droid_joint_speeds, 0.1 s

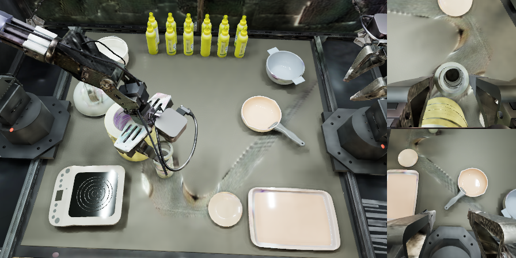R joints 2 -62 40 -2 82 1, -3 -323 267, -2 51 -86, 100 4 0, 43. L joints -12 -2 24 -10 46 25, -103 75 141, -22 -36 -91, -87 49 2, 45. Camera -368 2 730, 48 0 -88, 4 -100 2

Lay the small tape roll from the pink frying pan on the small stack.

[0.00, 0.00, 0.00, 0.00, 0.00, 0.00, 0.21, 0.00, 0.00, 0.02, -0.01, -0.01, 0.01, 0.39]
